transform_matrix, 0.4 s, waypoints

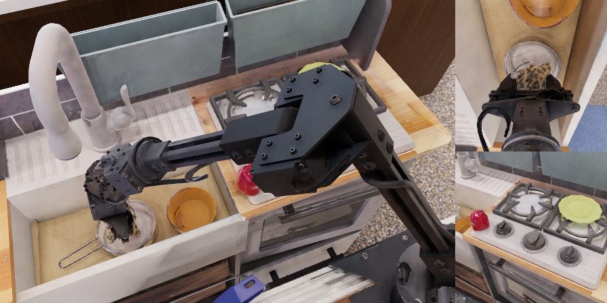R 277 322 -46, 7 17 -98, -100 2 -7, 45. Camera -10 258 501, 52 -21 -83, -38 -93 0
matrix: -0.008 -0.998 0.069 0.277 -0.985 0.020 0.169 0.322 -0.170 -0.067 -0.983 -0.046; gripper: 0.045

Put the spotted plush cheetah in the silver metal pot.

matrix: -0.012 -0.998 0.065 0.277 -0.983 0.024 0.182 0.326 -0.184 -0.062 -0.981 -0.075; gripper: 0.039
